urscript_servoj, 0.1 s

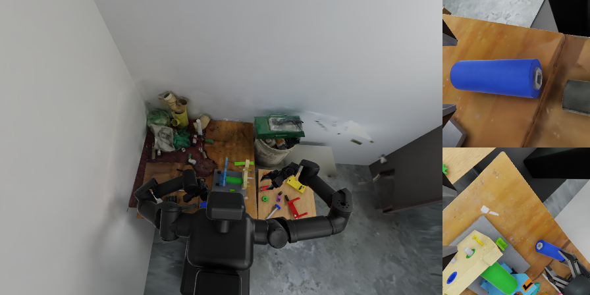R joints 64 -103 -41 -105 -17 -36 57, 313 -254 231, -19 54 -82, 69 67 28, 53. L joints -32 48 -53 -131 -109 -81 -5, 218 82 94, -10 -43 -90, 89 36 -27, 63. Camera -85 14 1424, 47 2 -88, 9 -100 2
servoj([1.1106, -1.8057, -0.7148, -1.8304, -0.2967, -0.6309, 0.9868]) # right
rq_move(127) # right
servoj([-0.5521, 0.8426, -0.9308, -2.2882, -1.8982, -1.4181, -0.0837]) # left
rq_move(104) # left

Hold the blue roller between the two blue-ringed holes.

servoj([1.1124, -1.7468, -0.6951, -1.7958, -0.3889, -0.5904, 1.0159]) # right
rq_move(126) # right
servoj([-0.6122, 0.8535, -0.9974, -2.2910, -1.8701, -1.3947, -0.1038]) # left
rq_move(102) # left
